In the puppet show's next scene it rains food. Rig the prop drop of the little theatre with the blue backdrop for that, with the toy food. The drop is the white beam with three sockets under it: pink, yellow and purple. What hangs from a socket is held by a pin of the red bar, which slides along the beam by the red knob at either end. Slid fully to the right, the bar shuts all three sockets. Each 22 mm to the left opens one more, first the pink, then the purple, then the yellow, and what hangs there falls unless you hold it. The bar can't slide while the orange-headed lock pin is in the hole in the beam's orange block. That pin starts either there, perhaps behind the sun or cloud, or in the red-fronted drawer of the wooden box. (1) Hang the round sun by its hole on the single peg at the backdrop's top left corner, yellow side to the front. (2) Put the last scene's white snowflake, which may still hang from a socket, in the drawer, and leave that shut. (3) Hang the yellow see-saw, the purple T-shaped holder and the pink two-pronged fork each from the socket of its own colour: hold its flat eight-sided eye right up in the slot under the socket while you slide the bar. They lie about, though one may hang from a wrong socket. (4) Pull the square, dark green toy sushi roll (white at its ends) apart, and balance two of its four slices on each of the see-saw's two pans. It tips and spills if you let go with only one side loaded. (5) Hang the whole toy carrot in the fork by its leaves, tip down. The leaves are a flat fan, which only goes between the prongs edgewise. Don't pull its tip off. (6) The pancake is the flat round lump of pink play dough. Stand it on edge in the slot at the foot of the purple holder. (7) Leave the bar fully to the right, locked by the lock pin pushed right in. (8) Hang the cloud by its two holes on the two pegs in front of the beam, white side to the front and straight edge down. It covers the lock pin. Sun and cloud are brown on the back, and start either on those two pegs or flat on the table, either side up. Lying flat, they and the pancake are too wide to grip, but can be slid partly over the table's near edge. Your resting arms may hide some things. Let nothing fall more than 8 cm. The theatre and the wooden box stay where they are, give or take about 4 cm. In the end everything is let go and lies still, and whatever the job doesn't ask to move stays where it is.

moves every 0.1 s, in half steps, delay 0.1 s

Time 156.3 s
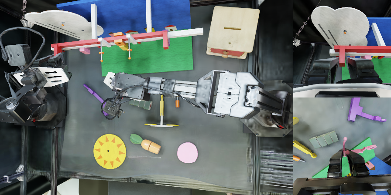C575 R427702266475597498417479552005 L394642289499563577400501497012

R418472436478516523496
R417470437478518523496
R417468439478518523496
R417466437478516523496
R415466437478516523496
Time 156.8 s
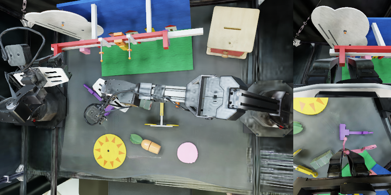C575 R412701255463592488427479566005 L394642289499563577400501497012

R417466439478516525496
R417464437476516525496
R414460435476516525496
R417458437476516525496
R420458434477516527496
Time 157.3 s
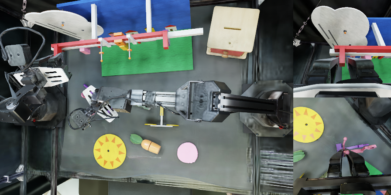C575 R397700245450584480439483578005 L394642289499563577400501497012

R420458434475516527496
R427456439476516525496
R429456436474516525496
R426456435471520528496
R443456446478514525496
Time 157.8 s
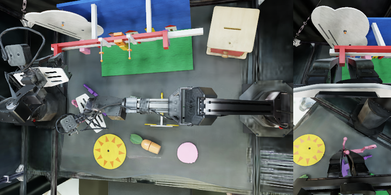C575 R383699235436573474453490588005 L394642289499563577400501497012

R447458449478514525496
R448456451472518526496
R456476460474518521496
R469494465479514516496
R481508475488508510496
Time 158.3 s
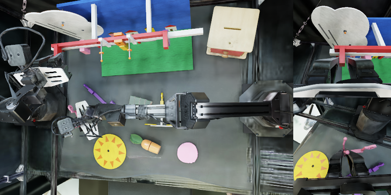C575 R375701228426561473465499594005 L394642289499563577400501497012

R488514482492504510496
R493504485495502507496
R493500487497502507496
R491498487497500507496
R493490485497498507496
